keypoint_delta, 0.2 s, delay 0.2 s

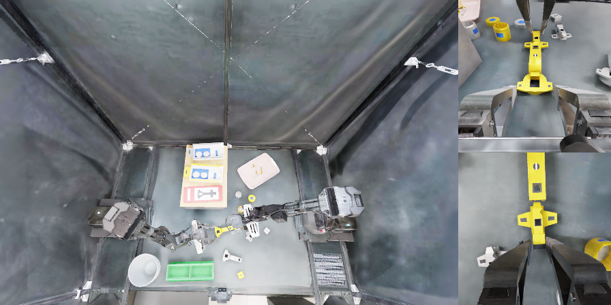R 97 1106 136, -39 92 -11, -22 3 97, 14. L -42 1117 101, 82 52 23, 27 1 -96, 49. Camera 1135, 2 90 44, 100 -3 0

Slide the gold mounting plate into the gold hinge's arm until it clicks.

R490499498495500512501500486 L500500500489500541511500459
